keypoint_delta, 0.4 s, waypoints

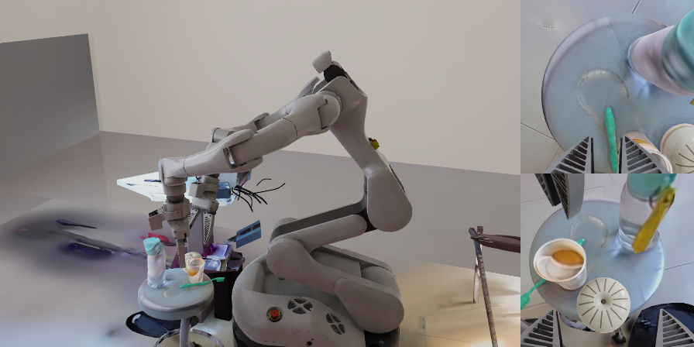R -247 847 1607, -24 88 -42, -87 0 50, 93. L -272 854 1444, 3 100 4, -26 -4 96, 26. Base. Camera 975, 0 34 94, 100 0 0

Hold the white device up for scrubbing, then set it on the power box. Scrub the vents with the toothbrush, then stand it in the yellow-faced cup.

R499508498499503507505502499 L496503502504500493504498502 B500500500
